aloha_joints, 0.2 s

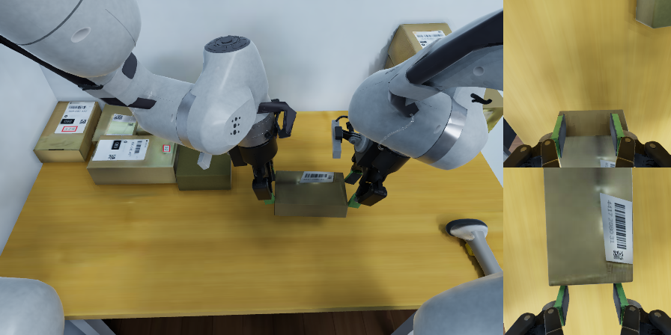R joints 14 -16 -9 -167 27 152 -102, 340 -240 113, 3 27 -96, 99 -10 1, 56. L joints 2 11 -45 -141 -8 156 -118, 355 -65 108, -4 -22 -97, 99 -10 -2, 56. Camera -104 -6 716, 65 -3 -76, -3 -100 1
[0.030, 0.194, -0.779, -2.462, -0.146, 2.720, -2.054, 0.64, 0.240, -0.285, -0.154, -2.923, 0.476, 2.654, -1.781, 0.63]

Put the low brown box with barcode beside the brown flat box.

[0.124, 0.017, -0.883, -2.528, -0.430, 2.662, -1.837, 0.63, 0.300, -0.379, -0.017, -2.921, 0.468, 2.599, -1.575, 0.63]
